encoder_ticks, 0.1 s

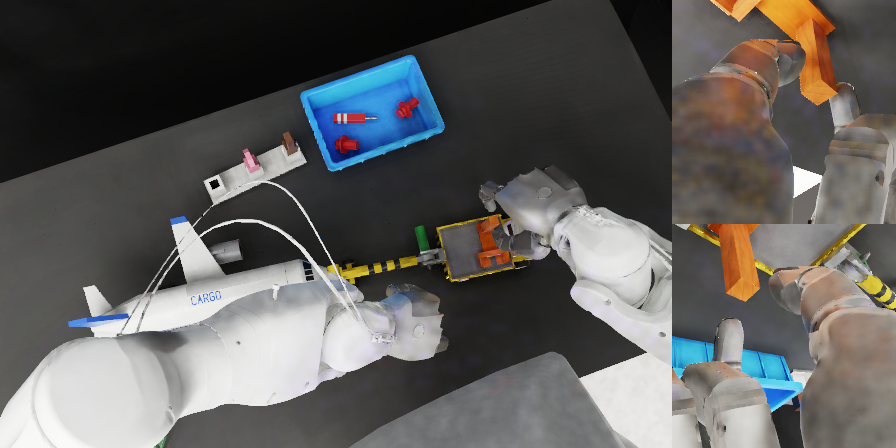R joints -1 -52 73 122 -129 30 -24, 356 -221 107, 5 11 -99, -99 16 -3, 28, tips -43 -80 196, -38 -114 195, -19 -80 96, 0 -82 92, 20 -87 81. L joints 99 -13 -48 98 -136 -15 7, 247 -52 49, 9 -6 -99, -17 -98 5, 24, tips -42 84 195, -40 114 195, -17 78 100, 1 80 93, 21 83 84. Camera 256 60 998, 19 -7 -98, -35 -94 0
2034,1455,2877,3433,576,2387,1770,28,-43,-80,196,-38,-114,195,-19,-80,96,0,-82,92,20,-87,81,3171,1901,1497,3158,496,1875,2127,24,-42,84,195,-40,114,195,-17,78,100,1,80,93,21,83,84

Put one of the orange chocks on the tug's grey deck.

2034,1455,2877,3433,576,2387,1770,30,-43,-80,196,-38,-114,195,-19,-80,96,0,-82,92,20,-88,81,3172,1901,1497,3159,491,1874,2127,29,-42,84,195,-40,114,195,-17,78,100,1,80,93,21,83,84
